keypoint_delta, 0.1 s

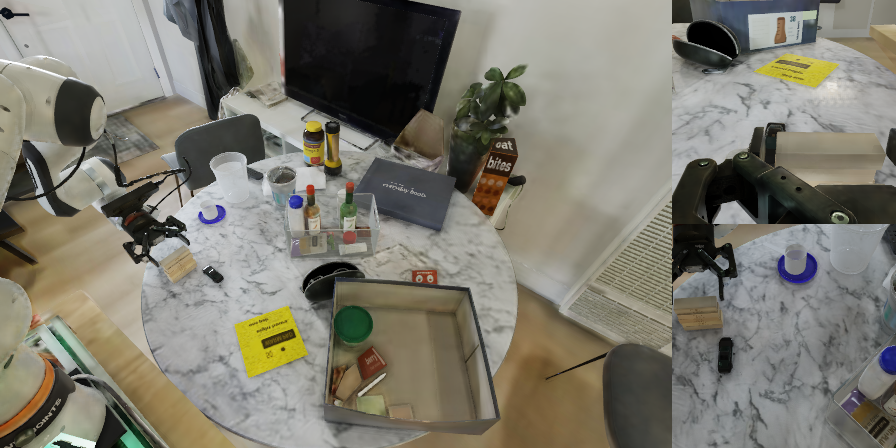R -412 660 552, 80 20 -57, -58 0 -81, 88. Camera 736, 1 70 71, 100 -1 0

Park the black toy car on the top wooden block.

R500492500503500502497500495
